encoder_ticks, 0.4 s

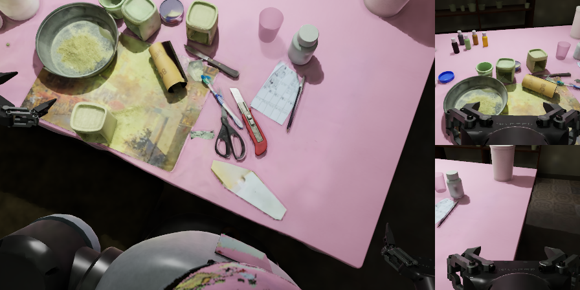R joints -118 72 69 136 25 -28 -29, 298 -331 163, 79 20 -58, 25 -97 0, 103. L joints 127 -67 -102 -121 -42 27 50, 237 506 238, 80 -13 -58, -17 -98 -1, 103. Camera 116 37 977, 21 10 -97, 41 -91 0
700,2862,2837,3596,2338,1727,1716,103,3499,1289,886,676,1566,2355,2614,103

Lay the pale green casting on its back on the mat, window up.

700,2862,2837,3596,2338,1727,1716,103,3529,1125,987,566,1599,2318,2487,103
